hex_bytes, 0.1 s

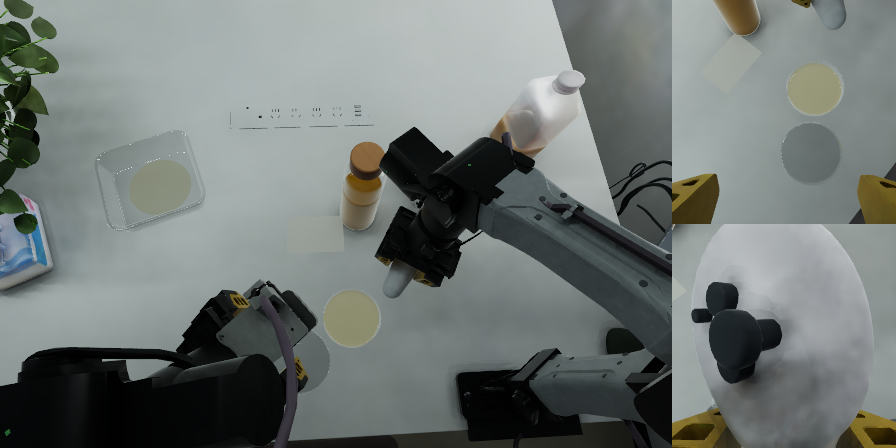R 120 603 151, -16 97 -18, 88 6 -47, 42. L -64 478 35, 38 83 41, 68 5 -74, 71. Camera 719, 2 94 34, 100 -3 0

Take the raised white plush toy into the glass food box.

7047AD82A83876E888FFF7F685382681083F83B422
